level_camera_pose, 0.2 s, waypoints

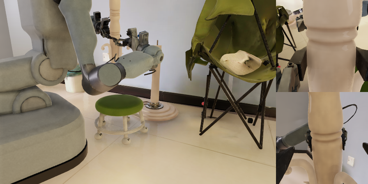R -107 23 1177, -61 -29 74, 79 -20 58, 101. L -130 31 1211, 61 29 -74, -79 20 -57, 60. Camera 591, 0 29 96, 100 -1 0
R473506544439471574579480558101 L467508553561529426421520443060

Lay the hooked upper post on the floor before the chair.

R469503549439471574579479557101 L467508553561529426421520443019
